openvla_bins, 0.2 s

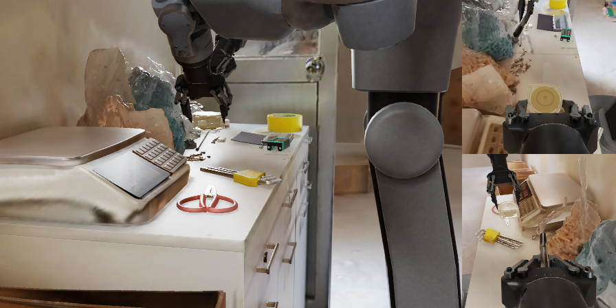R -63 -150 1395, -30 77 -56, -92 -7 39, 14. L -47 -69 1163, 11 60 79, 99 3 -16, 65. Camera 276, 0 -98 -19

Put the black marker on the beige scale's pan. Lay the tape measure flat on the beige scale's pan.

121 127 107 127 134 129 0 119 127 113 127 121 127 59
